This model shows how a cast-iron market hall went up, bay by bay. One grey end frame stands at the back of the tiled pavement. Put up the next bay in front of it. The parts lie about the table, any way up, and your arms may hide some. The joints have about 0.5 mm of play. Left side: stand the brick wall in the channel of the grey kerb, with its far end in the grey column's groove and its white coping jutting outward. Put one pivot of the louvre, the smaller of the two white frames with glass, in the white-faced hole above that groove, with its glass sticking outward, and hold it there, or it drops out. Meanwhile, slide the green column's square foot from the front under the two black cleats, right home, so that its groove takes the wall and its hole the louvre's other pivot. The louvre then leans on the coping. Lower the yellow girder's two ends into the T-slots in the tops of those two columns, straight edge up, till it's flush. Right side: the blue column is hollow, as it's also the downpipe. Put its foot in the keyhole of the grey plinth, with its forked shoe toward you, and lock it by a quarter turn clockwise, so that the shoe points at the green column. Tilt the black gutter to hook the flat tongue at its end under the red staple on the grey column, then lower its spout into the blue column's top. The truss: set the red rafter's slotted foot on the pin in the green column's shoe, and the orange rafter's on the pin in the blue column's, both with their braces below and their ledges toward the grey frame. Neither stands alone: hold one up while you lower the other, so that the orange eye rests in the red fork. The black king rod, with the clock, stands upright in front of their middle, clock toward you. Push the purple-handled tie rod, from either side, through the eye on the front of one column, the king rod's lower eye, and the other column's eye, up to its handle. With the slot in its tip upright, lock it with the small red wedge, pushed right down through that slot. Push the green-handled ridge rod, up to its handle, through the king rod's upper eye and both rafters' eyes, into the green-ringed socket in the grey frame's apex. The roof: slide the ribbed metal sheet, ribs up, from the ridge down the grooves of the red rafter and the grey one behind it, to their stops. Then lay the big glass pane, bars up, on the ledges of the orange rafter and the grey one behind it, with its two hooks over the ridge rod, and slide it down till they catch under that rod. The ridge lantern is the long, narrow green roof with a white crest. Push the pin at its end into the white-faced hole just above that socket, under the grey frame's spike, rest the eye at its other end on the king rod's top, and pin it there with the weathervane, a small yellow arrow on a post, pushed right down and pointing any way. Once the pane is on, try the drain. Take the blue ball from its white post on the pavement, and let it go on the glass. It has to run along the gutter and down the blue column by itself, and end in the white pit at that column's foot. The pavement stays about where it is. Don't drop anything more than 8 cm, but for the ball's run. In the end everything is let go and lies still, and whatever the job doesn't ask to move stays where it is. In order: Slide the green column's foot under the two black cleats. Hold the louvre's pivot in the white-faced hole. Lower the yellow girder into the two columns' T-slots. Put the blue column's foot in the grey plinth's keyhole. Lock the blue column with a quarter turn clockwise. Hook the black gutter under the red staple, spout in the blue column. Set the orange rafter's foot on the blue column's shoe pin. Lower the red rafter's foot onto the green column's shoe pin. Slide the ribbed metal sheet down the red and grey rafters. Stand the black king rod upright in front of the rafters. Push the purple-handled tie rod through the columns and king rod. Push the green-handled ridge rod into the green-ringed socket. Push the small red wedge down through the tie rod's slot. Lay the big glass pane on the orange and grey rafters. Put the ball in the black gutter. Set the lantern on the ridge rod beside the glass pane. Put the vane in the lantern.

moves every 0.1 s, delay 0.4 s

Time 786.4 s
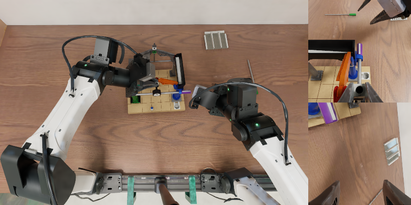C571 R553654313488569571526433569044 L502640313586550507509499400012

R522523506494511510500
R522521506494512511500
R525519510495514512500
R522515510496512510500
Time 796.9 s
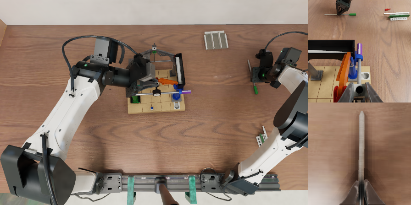C571 R616695352498587549600500504005 L502640313586550507509499400012

R460422501502505501496
R458427496502505501496
R460432485503504501496
R462434480506502500496
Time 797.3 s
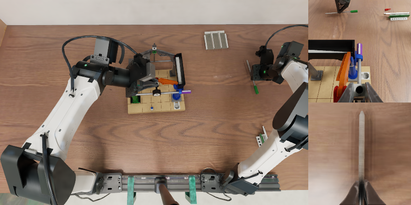C571 R609684349495591541600504502005 L502640313586550507509499400012

R463436473507500500496
R461442464506499501496
R460453456503498501496
R461460453503498502496
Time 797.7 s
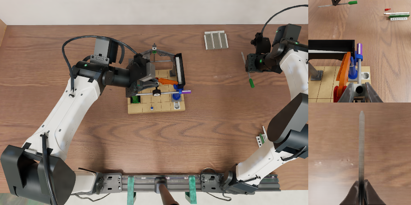C571 R594665347494591541600506501005 L502640313586550507509499400012

R466467455502498502496
R472473457502498502496
R476478460502498502496
R484488470
